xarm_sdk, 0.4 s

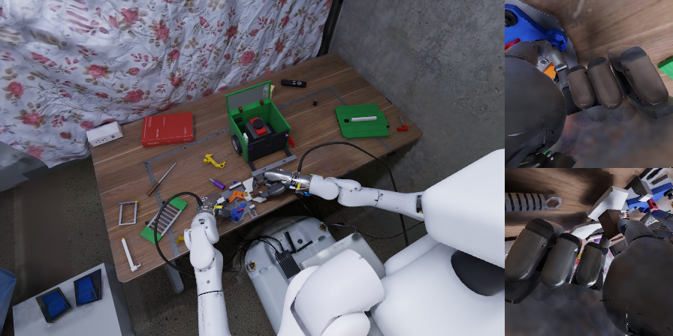R 403 136 51, -2 71 -70, -100 -2 1, 15, tips -59 -149 229, -60 -175 228, -25 -142 141, -5 -144 132, 11 -151 128. L 391 266 30, -23 -29 -93, 92 25 -31, 0, tips -62 159 209, -64 169 214, -35 149 126, -22 154 116, -3 163 109. Camera 30 341 963, 46 -23 -86, -45 -89 0
right.set_servo_cartesian([403.4, 135.5, 50.9, 179.2, 45.3, -89.7])
right.set_gripper_position(139)
right.move_thumb(-59.1, -148.8, 229.5)
right.move_index(-59.7, -174.6, 228.1)
right.move_middle(-25.0, -142.1, 141.5)
right.move_ring(-5.2, -143.6, 131.6)
right.move_little(11.1, -150.9, 127.9)
left.set_servo_cartesian([391.2, 266.1, 30.3, -161.7, 12.2, 109.5])
left.set_gripper_position(0)
left.move_thumb(-61.9, 159.0, 209.3)
left.move_index(-64.0, 169.0, 213.8)
left.move_middle(-34.9, 149.4, 125.5)
left.move_ring(-21.6, 153.7, 116.2)
left.move_little(-2.6, 162.6, 108.5)

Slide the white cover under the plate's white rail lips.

right.set_servo_cartesian([401.8, 140.6, 49.8, 179.1, 45.4, -89.4])
right.set_gripper_position(0)
right.move_little(11.0, -151.0, 127.9)
left.set_servo_cartesian([386.8, 268.3, 23.3, -160.8, 11.6, 109.9])
